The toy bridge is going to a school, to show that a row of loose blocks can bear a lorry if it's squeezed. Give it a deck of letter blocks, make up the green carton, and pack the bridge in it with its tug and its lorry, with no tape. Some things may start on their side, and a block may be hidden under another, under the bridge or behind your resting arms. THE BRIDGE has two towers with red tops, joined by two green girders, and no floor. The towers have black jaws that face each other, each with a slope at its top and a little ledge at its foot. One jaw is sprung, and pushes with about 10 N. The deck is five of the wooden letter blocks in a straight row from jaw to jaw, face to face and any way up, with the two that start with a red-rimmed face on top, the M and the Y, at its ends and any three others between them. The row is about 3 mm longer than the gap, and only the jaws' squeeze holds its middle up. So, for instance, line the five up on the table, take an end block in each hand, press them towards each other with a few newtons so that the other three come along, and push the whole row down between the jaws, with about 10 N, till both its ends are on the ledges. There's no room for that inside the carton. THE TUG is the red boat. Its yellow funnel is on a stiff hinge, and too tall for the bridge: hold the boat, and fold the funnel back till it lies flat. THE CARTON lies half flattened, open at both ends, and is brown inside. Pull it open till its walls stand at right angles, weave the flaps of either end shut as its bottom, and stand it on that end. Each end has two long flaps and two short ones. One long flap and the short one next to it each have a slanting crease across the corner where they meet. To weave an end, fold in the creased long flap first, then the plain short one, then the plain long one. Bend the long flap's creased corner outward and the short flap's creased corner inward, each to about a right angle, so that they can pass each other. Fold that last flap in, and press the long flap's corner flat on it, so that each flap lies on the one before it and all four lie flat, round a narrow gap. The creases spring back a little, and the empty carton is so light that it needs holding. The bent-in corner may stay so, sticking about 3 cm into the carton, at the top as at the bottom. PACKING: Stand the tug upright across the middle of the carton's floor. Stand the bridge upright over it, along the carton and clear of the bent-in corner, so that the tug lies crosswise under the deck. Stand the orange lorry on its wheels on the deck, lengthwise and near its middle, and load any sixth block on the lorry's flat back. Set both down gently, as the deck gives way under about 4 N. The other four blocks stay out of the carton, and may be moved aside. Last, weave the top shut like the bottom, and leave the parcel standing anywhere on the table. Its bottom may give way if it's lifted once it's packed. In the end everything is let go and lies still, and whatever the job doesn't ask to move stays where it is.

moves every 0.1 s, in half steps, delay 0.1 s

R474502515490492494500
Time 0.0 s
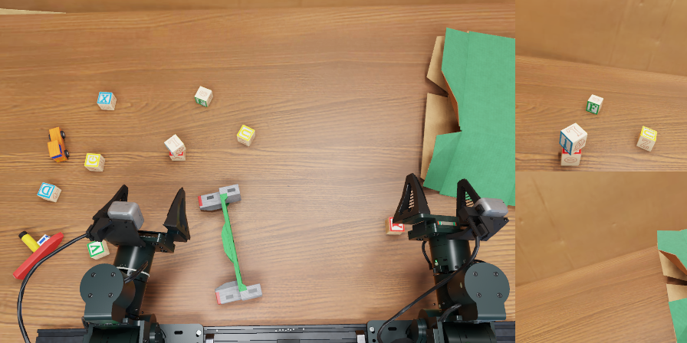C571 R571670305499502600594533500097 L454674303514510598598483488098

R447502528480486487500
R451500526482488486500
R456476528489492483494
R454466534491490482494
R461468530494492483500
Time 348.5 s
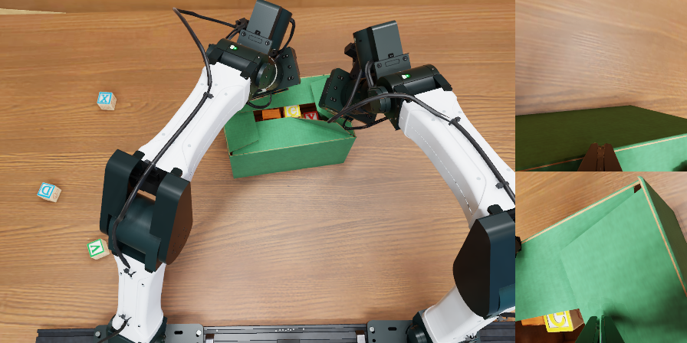C571 R529678345463584540586547482000 L511686363531585543592462509000

R503482443494500501500 L501518488495502503500
R505500433488500499500 L503518488495502503500
R511508426491500500500 L503518488495502503500
R513506431 L503518488495502503500
R515512439496500502500 L501518488495502503500
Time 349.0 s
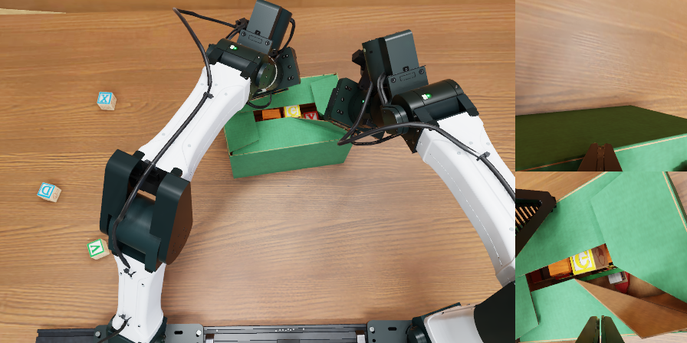C571 R530669334462582542586548483000 L511686363531585543592462509000

R513520449 L503518488495502503500
R511528455494498501500 L503518488495502503500
R508530461493498499500 L503518488495502503500
R508528465491498500500 L501518488495502503500
R506528471493498499500 L503518488495502503500
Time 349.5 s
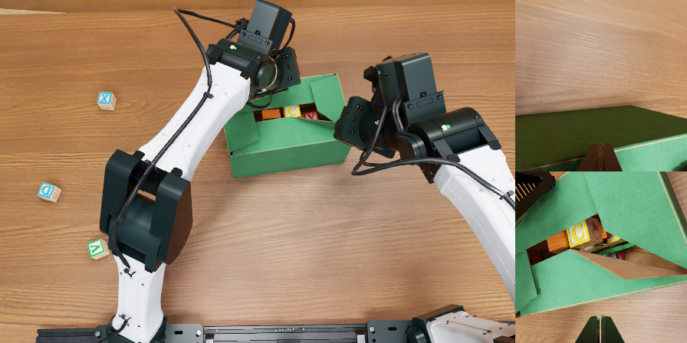C571 R532668328461581544585549484000 L511686363531585543592462509000

R505528469491498500500 L503518488495502503500
R507530468491498500500 L503518488495502503500
R505528469491498500500 L503518488495502503500
R503532474491498500500 L501518488495502503500
R502532481491498500500 L501518488495502503500
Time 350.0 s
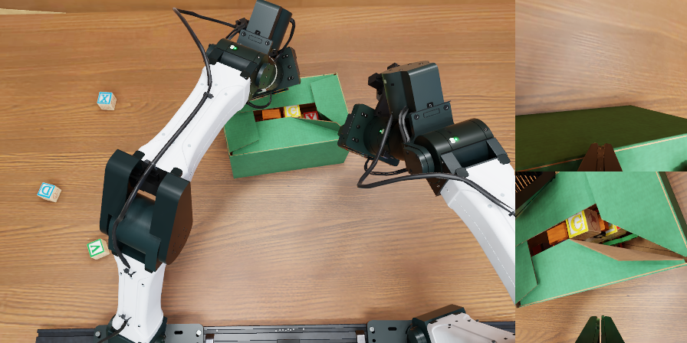C571 R533667324461581545585550484000 L511686363531585543592462509000

R501534484491498500500 L501518488495502503500
R500534487491498500500 L503518488495502503500
R500532487491498500500 L503518488495502503500
R500532487491498500500 L501518488495502503500
R499524489494498501500 L501518488495502503500
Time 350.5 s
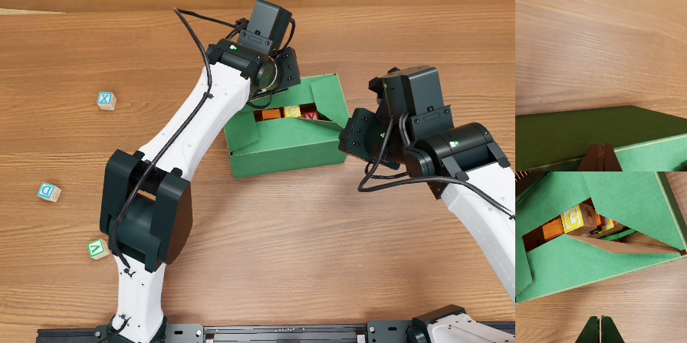C571 R534669323462582543586549483000 L511686363531585543592462509000

R497514495 L501518488495502503500
R497506499 L503518488495502503500
L503518488495502503500
L503518488495502503500
L503518488495502503500
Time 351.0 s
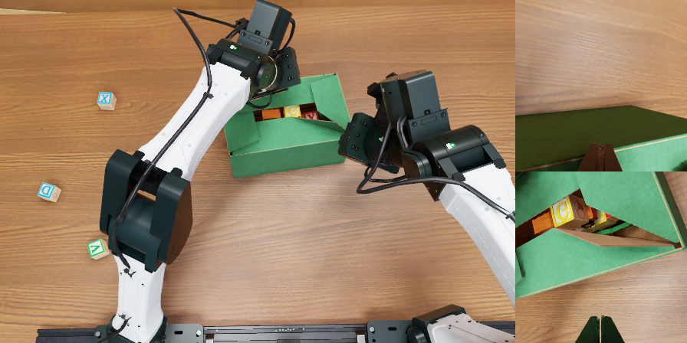C571 R534671322462583542586549482000 L511686363531585543592462509000

L503518488495502503500
L501518488495502503500
L503518488495502503500
L503518488495502503500
R496524520496502500500 L501518488495502503500
R492546539494504501500 L501518488495502503500
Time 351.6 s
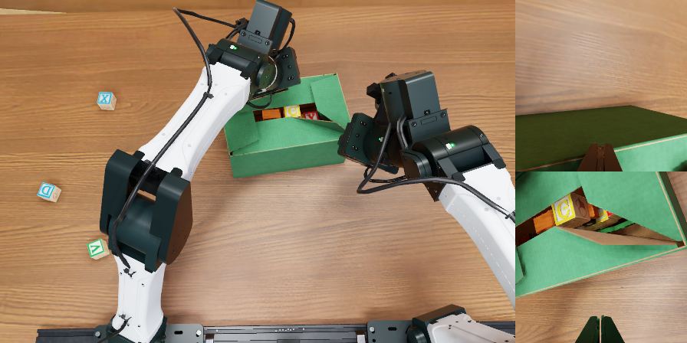C571 R533671323461582542585549483000 L511686363531585543592462509000

R495550536491504500500 L503518488495502503500
R487560528490502498500 L503518488495502503500
R477564527 L501518488495502503500
R483554519 L501518488495502503500
R497526526495502498500 L503518488495502503500
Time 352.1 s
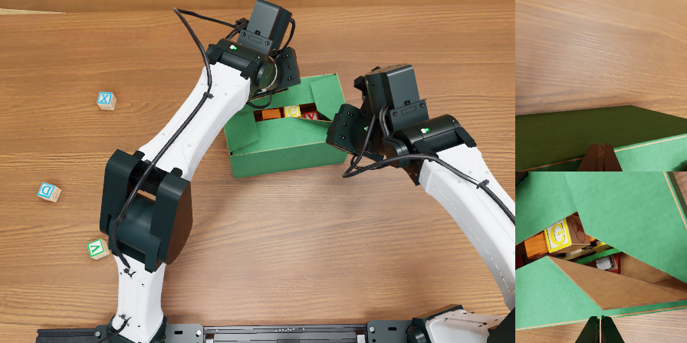C571 R530682330460583540585550482000 L511686363531585543592462509000

R513484549503504501500 L501518488495502503500
R515466562507504501500 L501518488495502503500
R517466567508502503500 L503518488495502503500
R518480565507500501500 L503518488495502503500
R519504557 L503504488
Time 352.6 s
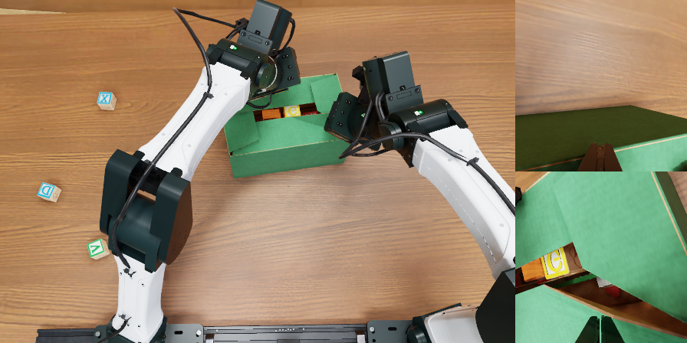C571 R531681338460582541584551480000 L511686363531585543592462509000

R518516551505498497500 L503490488496502502500
R516528532503498496500 L503482488
R516536514498498496500 L505476491
R516534506496498495500 L500450487
R516536501495498494500 L497422479501502497500
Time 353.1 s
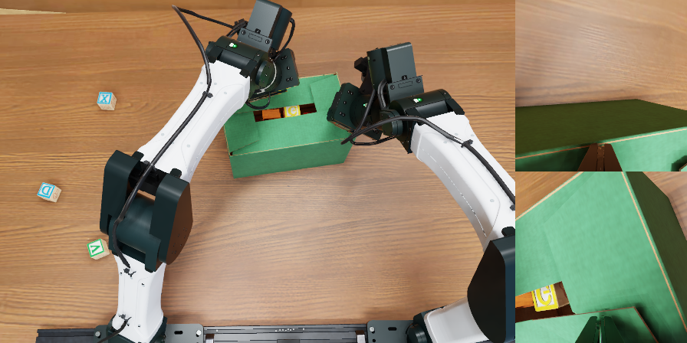C571 R532684342459581541583552481000 L509686360528588539593465512000

R516536501495500494500 L497410484505502496500
R515536499495500494500 L506410499514502491500
R515534499495500494500 L516410514521502488500
R515534499493500495500 L519412515523504487500
R515534499493500495500 L519412515523504487500
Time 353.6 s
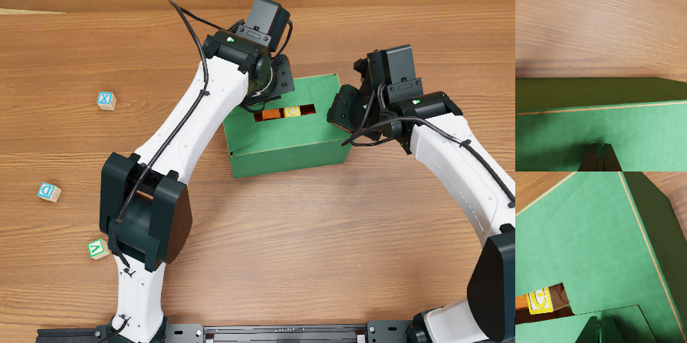C571 R532685343459581542583552482000 L506686355524592531594470515000

R505506502497500495500 L519412517523504487500
R494478505504500494500 L519412517523504487500
R484450508509500496500 L518414514521504488500
R487450511509500496500 L515428508517504489500
R504430503510502497500 L512444505514504491500
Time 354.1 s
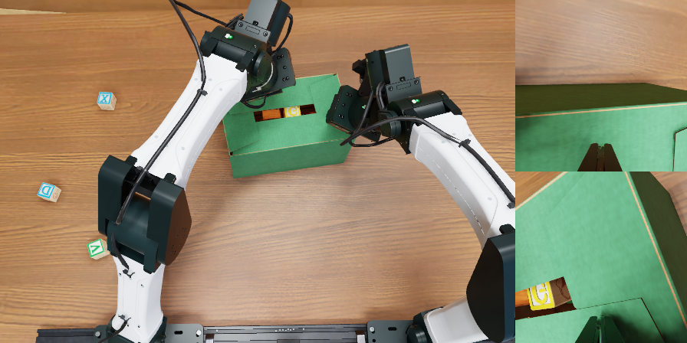C571 R530684342459582540584551482000 L507679357526589537594467513000

R523418493508504498500 L510470502508502494500
R530410492510504497500 L508494498
R523410498513502500500 L505508497
R524426499513502498500 L503510496
R521438498510500497500 L501508497
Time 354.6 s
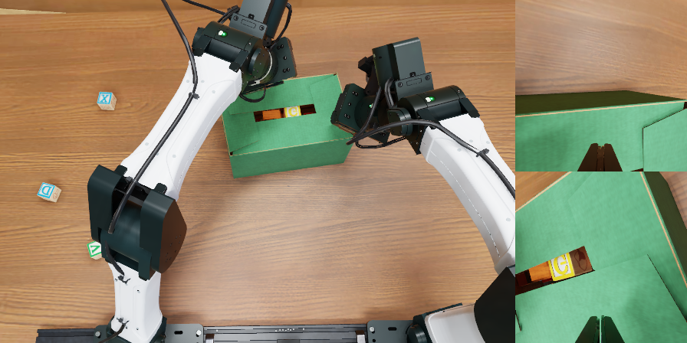C571 R533676336460583538584550480000 L508674358529586541593464511000

R518444500510500497500 L501510497
R517444503513500498500 L501510497
R514446502513500498500 L499510498
R514448502511500499500 L498510496
R515450504510500497500 L498510496
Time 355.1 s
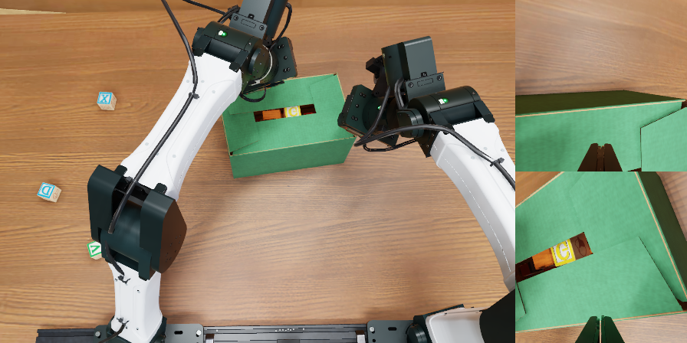C571 R535672333460584537585549480000 L508674358529586541593464510000

R515450504511500499500 L498510496
R512452507513500498500 L499506498
R512456510513500498500
R510460511511498499500
R510462511511498499500
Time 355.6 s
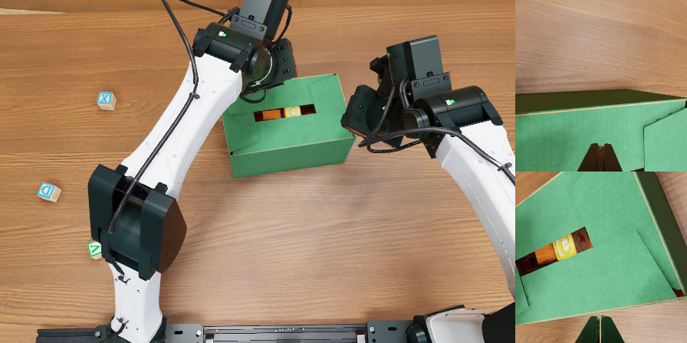C571 R536671332461584537585549479000 L508675358529587540593464511000

R509462514511500499500
R508464512511500499500
R507470510509500500500
R504484505
R504494503
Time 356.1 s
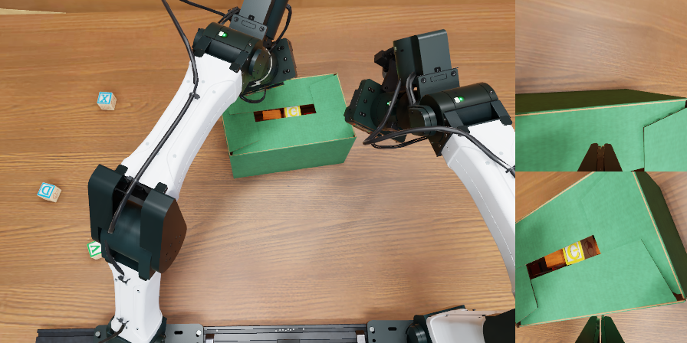C571 R537666334460582541585550482000 L508675358529587540593464511000

hold
hold
R517510489504494494514 L477510480499504503514
R533522477505490487512 L455518462499510507510
R547536464505486482508 L439514447501514511506
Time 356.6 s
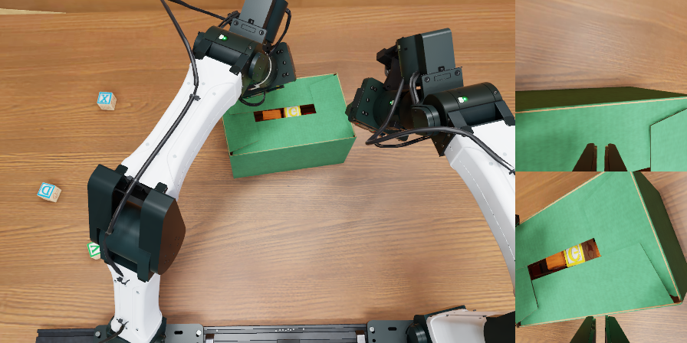C571 R539665333461582543586549485012 L506680354528589537594466511011

R539546466501486484500 L448488465508514507500
R541548469502484481511 L446476466512514505509
R541542469506482481511 L441476462514516506509
R547536468508480480506 L430482452512518507505
R536530474506484484500 L447478468512516507500
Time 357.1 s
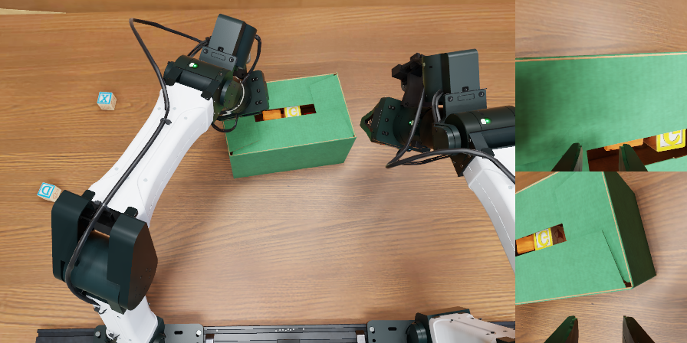C571 R547668328465582545591541496023 L493680345526589537595471504019

R536532474505482482512 L447480468512518507511
R540538467504480480512 L444484463515520508510
R547540464506480479506 L431486454513520509505
R533534471504484485500 L452482470512516507500
R530534470503482483512 L455482471512518507510
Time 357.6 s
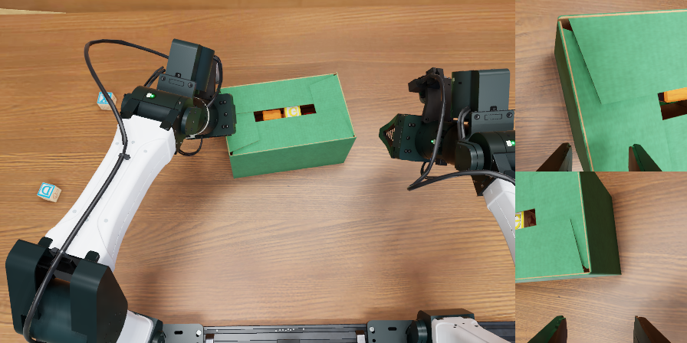C571 R556668324469582548595531507034 L480678336525588541597475495030

R535538467502480481512 L449488465513518509510
R544540463504478480506 L433490455514520511505
R530538470499482485500 L456484473512516507500
R526532472499480485512 L457486472511518508510
R531530472501480484512 L450492462509520509510
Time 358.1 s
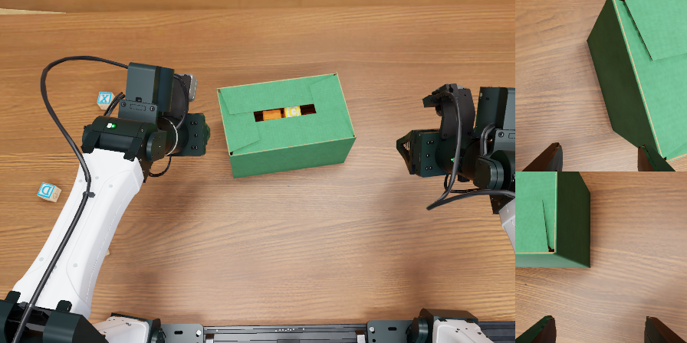C571 R563669320474582551596519518052 L470677329524587544597480487044

R540526467505478482506 L435494449511520513505
R524526473503480488500 L456490464509518509500
R523526473502478486513 L457486466512520510511
R529528473501478484513 L449486465512520512511
R534528470503478483506 L440482458513520514505
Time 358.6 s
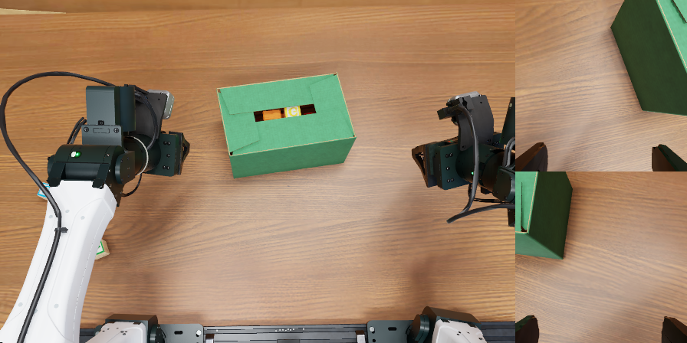C571 R573668317480581556596505527070 L457676321521585547597487480060

R521528474501480488500 L459482471512518512500
R502532481496484495500 L468486476512518510510
R491534486492488502500 L473492476506518508510
R489536487491494504500 L471492476506516508505
R489536487489496505500 L478490482508514507500
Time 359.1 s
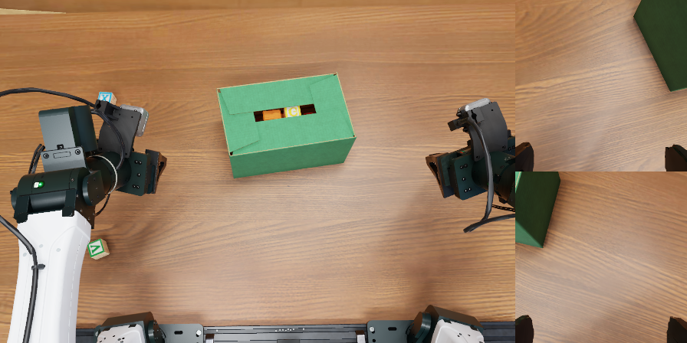C571 R576667315482579558594496534070 L448673316519583552596494474069

R490536489490498507500 L483492484507514505500
R490534489490498507500 L486494485504512505500
R492526493492498506500 L488496488504510505500
R494516496495500504500 L489496487504510503500
R497512499 L489496487504508503500
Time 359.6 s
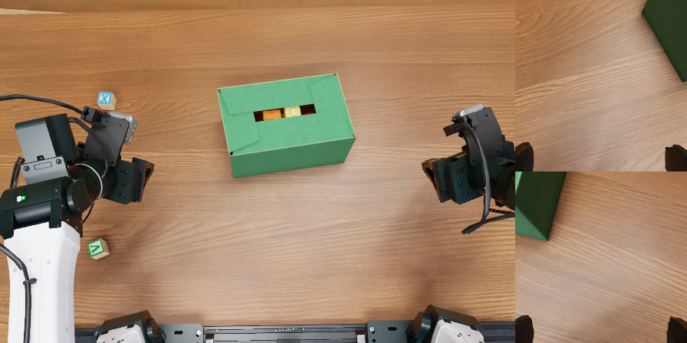C571 R575670314480581555593499536070 L444672314518582554595499470069

R500508500 L489494487504508503500
L496496491502508504500
L499498494501506502500
L503498496
L503498496
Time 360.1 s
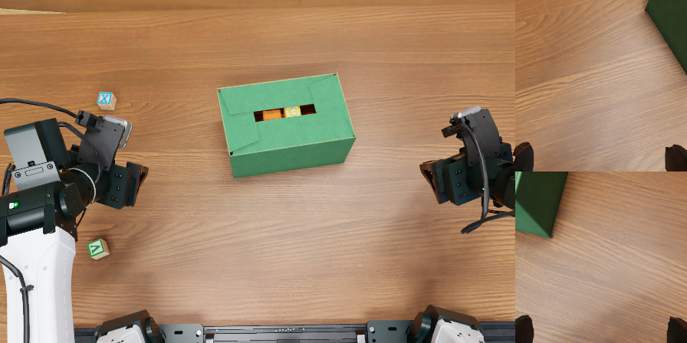C571 R575671313479581554593500536070 L442672313518582555595501468069

L503498496
L503498496
hold
hold
hold
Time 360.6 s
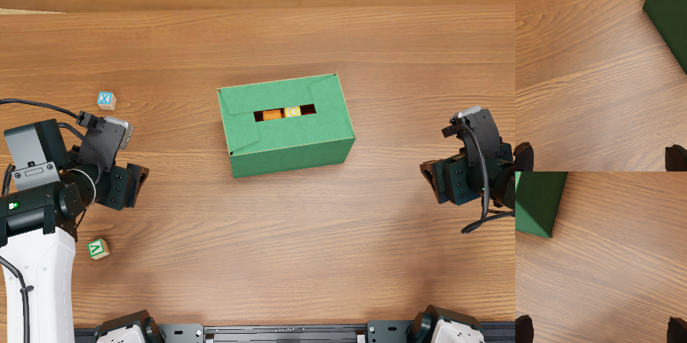C571 R575671313479581554593500536070 L443672312519582554594501467069

hold
hold
hold
hold
hold
